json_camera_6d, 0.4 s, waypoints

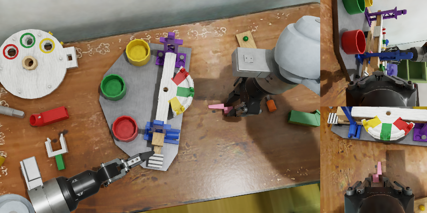R 157 5 865, -24 33 91, 0 -94 34, 27. L -20 97 791, 87 -37 33, 23 -28 -93, 0. Camera 864, -2 -23 -97
{"right": {"position": [0.157, 0.005, 0.865], "rotation": [-0.971, -0.081, -0.227, 0.000, -0.942, 0.337], "gripper": 0.027}, "left": {"position": [-0.020, 0.097, 0.791], "rotation": [-0.441, -0.883, 0.160, 0.230, -0.283, -0.931], "gripper": 0.000}}

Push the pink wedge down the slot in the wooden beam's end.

{"right": {"position": [0.154, 0.011, 0.863], "rotation": [-0.978, -0.012, -0.208, -0.035, -0.975, 0.221], "gripper": 0.028}, "left": {"position": [-0.020, 0.097, 0.791], "rotation": [-0.441, -0.883, 0.159, 0.230, -0.283, -0.931], "gripper": 0.000}}
